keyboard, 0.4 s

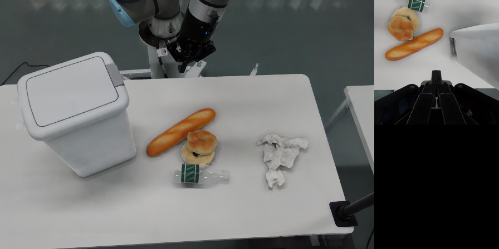R -5 623 514, -28 95 -11, -93 -30 -22, 0. Camera 965, 1 88 48, 100 -1 0

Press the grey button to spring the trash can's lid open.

> a103 r32 s6 i1 q10 j5 x1
